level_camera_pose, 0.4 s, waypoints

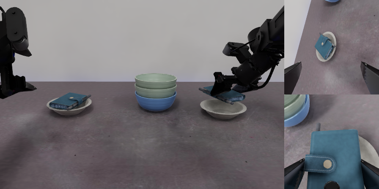R 242 276 845, -44 72 53, 84 13 53, 78. L -255 160 652, 33 56 76, 26 72 -64, 87. Camera 353, 0 32 95, 100 0 0
R561569461456572553584513553078 L436540413533556576526572436087

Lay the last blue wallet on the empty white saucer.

R562569464459571557587511549067 L434540413531558575527571435089
